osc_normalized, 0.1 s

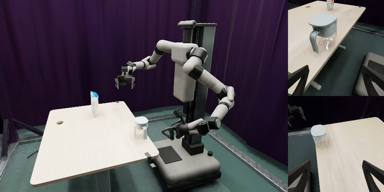R 474 -19 238, 23 88 -42, 97 -25 1, 89. L 327 360 100, 47 -81 -34, -86 -50 0, 89. Base. Camera 740 1150 614, -31 -89 -34, -95 33 0

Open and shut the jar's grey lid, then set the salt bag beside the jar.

[0.000, 0.000, 0.000, 0.000, 0.000, 0.000, -0.98, 0.000, 0.000, 0.000, 0.000, 0.000, 0.000, -0.98, 0.026, 0.019, 0.000]
